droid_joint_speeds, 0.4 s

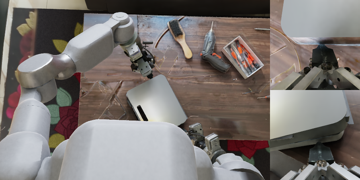R joints -108 57 19 100 20 -8 -16, 162 -167 19, 44 49 -75, 50 -83 -25, 0. L joints 16 -81 50 -47 10 -37 64, 352 -57 22, -42 -44 -79, -53 83 -18, 0. Camera 82 -4 1353, 16 1 -99, 6 -100 0

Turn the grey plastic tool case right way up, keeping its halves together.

[0.49, -0.25, -0.17, -0.17, -0.13, -0.06, -0.44, 1.00, 0.08, 0.34, -0.13, -0.22, -0.25, 0.41, 0.02, 1.00]
